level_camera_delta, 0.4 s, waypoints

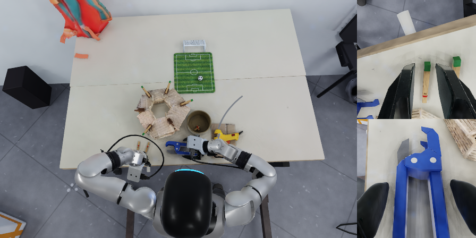R 25 972 201, -81 59 7, 10 1 100, 65. L -151 980 154, 4 99 12, -96 1 27, 22. Camera 998, 0 95 32, 100 0 0

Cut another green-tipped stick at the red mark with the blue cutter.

R499510499500500499499 L500505506502500500496
